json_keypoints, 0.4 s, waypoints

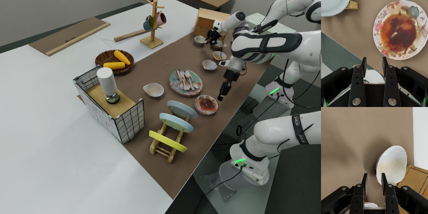R 703 -254 69, 52 -18 -83, 79 -27 55, 30. L 298 320 119, -19 52 -83, 25 -79 -56, 33. Camera 263 988 723, 31 -50 -81, -74 -66 11
{"right": {"points": [640.4, -232.0, 169.2, 683.4, -246.7, 55.3, 722.8, -260.5, 83.0]}, "left": {"points": [320.9, 257.0, 218.7, 304.7, 298.6, 104.1, 291.3, 341.0, 133.8]}}

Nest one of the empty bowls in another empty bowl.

{"right": {"points": [644.8, -231.7, 169.6, 688.6, -246.9, 56.2, 727.4, -260.4, 83.8]}, "left": {"points": [322.5, 258.5, 220.1, 306.5, 300.1, 105.5, 292.3, 341.8, 135.0]}}
